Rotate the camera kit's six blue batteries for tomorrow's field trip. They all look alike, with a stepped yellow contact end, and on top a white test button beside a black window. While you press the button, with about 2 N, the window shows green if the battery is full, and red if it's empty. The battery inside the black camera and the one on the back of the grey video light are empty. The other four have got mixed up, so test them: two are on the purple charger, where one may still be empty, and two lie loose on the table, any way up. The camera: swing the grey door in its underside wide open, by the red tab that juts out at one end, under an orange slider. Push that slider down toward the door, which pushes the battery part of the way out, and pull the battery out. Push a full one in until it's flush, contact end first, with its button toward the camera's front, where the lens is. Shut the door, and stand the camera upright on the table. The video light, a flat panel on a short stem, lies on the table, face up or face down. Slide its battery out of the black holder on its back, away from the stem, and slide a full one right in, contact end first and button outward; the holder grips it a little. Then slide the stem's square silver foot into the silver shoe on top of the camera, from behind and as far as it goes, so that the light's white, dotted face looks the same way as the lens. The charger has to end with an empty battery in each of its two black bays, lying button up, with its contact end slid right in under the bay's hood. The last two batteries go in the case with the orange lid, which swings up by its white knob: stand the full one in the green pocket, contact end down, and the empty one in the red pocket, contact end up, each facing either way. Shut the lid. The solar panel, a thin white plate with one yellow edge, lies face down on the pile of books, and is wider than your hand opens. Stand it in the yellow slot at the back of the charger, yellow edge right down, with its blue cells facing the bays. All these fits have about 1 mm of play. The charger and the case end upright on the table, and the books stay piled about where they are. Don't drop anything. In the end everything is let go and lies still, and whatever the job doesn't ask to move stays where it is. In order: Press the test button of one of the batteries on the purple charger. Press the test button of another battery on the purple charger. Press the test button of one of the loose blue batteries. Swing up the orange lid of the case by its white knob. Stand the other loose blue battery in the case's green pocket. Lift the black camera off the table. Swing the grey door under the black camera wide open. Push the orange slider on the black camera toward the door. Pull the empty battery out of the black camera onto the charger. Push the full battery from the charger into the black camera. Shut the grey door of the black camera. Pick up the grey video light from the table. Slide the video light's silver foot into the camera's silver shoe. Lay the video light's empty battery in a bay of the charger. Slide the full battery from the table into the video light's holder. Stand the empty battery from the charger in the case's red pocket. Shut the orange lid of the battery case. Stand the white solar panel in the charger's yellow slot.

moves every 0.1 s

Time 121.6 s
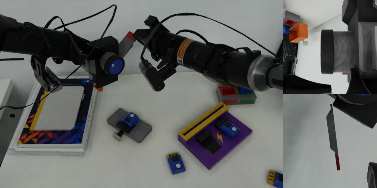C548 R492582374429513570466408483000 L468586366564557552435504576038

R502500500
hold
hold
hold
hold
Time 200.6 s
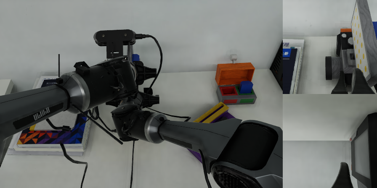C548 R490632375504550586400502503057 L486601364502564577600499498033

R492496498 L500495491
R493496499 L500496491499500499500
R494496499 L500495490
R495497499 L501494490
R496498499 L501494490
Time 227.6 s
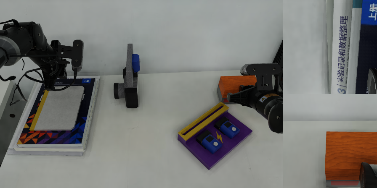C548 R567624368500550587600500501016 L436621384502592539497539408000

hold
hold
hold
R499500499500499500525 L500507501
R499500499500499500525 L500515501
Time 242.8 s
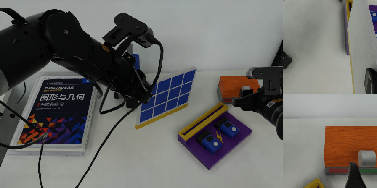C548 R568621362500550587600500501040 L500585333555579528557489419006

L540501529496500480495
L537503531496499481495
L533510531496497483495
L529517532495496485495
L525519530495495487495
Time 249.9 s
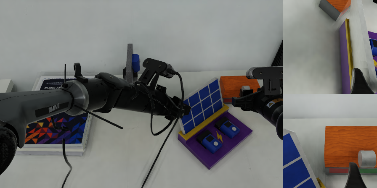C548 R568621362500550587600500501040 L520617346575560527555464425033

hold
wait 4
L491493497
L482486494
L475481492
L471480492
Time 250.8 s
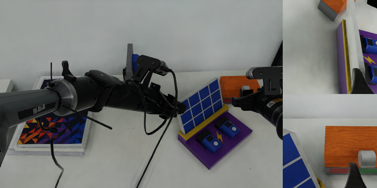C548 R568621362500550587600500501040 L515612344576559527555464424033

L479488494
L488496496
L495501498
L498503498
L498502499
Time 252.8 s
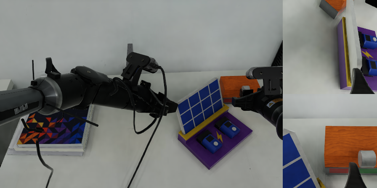C548 R568621362500550587600500501040 L511609342576560526555464425033

done
